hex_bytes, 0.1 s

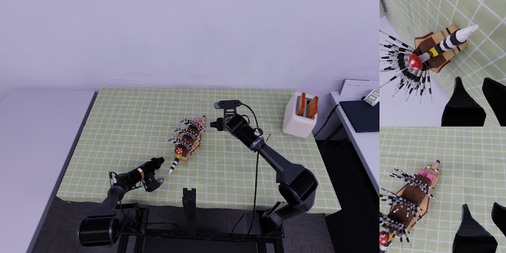R 139 754 538, -1 81 59, 100 -1 3, 35. L -166 912 430, 51 55 66, -66 74 -11, 31. Camera 1016, -2 82 57, 100 2 0

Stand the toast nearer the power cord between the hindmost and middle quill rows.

83E8A381C7D67F8811A9D78581481783482D729AF0
